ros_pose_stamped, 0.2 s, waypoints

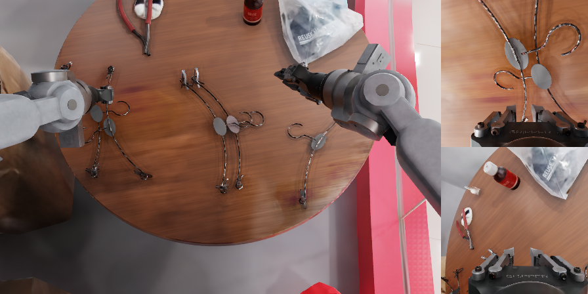R 654 -57 148, 50 50 -71, -17 -74 -65, 24. L 621 332 38, 55 -1 -83, -13 99 -10, 23. Camera 100 -13 1036, 39 6 -92, 15 -99 0
right_pose: {position: {x: 0.6537, y: -0.0566, z: 0.1483}, orientation: {x: -0.908, y: 0.168, z: -0.215, w: 0.317}}
right_gripper: {position: 0.0244}
left_pose: {position: {x: 0.6214, y: 0.3317, z: 0.0384}, orientation: {x: -0.078, y: 0.954, z: -0.029, w: 0.288}}
left_gripper: {position: 0.0232}

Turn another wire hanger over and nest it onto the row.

right_pose: {position: {x: 0.6539, y: -0.0569, z: 0.1477}, orientation: {x: -0.910, y: 0.165, z: -0.214, w: 0.315}}
right_gripper: {position: 0.0251}
left_pose: {position: {x: 0.6251, y: 0.3356, z: 0.0316}, orientation: {x: -0.080, y: 0.954, z: -0.026, w: 0.288}}
left_gripper: {position: 0.0000}
